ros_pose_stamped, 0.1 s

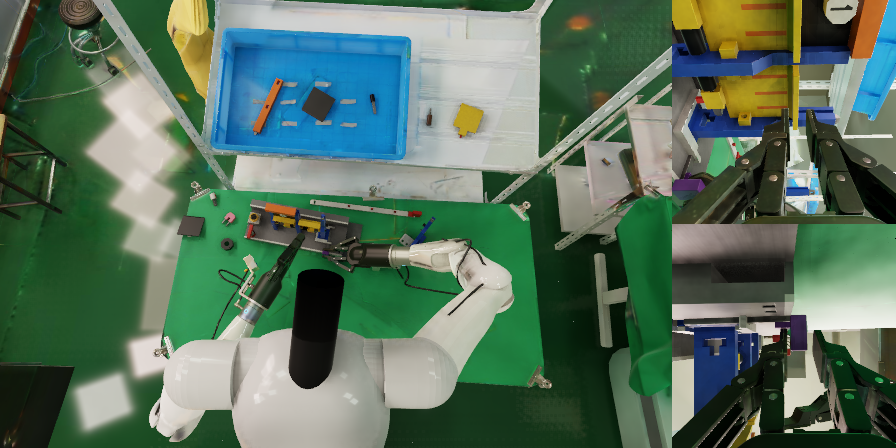R 346 -22 50, 14 86 -49, -98 17 2, 20. L 375 58 144, 85 -52 0, 0 0 100, 13. Camera 40 -42 1347, 30 -1 -95, -1 -100 1
right_pose: {position: {x: 0.3460, y: -0.0225, z: 0.0501}, orientation: {x: -0.551, y: 0.664, z: 0.332, w: 0.381}}
right_gripper: {position: 0.0198}
left_pose: {position: {x: 0.3747, y: 0.0575, z: 0.1438}, orientation: {x: 0.617, y: 0.348, z: 0.345, w: 0.615}}
left_gripper: {position: 0.0132}

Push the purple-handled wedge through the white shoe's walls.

right_pose: {position: {x: 0.3486, y: -0.0258, z: 0.0525}, orientation: {x: -0.557, y: 0.677, z: 0.306, w: 0.370}}
right_gripper: {position: 0.0197}
left_pose: {position: {x: 0.3745, y: 0.0573, z: 0.1437}, orientation: {x: 0.618, y: 0.348, z: 0.345, w: 0.615}}
left_gripper: {position: 0.0134}
